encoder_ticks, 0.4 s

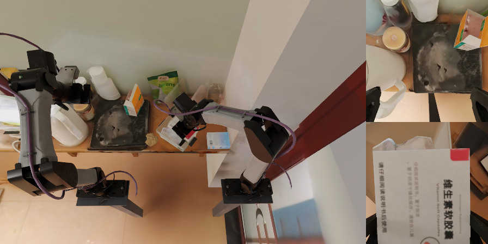R joints 46 98 64 -37 1 -1, 261 -41 99, 25 23 -94, 73 -68 2, 79. L joints 13 74 90 -79 5 11, 274 356 316, 47 1 -88, 2 -100 0, 90. Camera -184 -23 922, 50 -1 -87, -1 -100 1
2575,3160,2778,1631,2061,2032,79,2197,2889,3073,1153,2110,2171,90

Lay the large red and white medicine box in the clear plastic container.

2589,3197,2733,1762,2033,1992,38,2197,2889,3073,1153,2110,2171,90
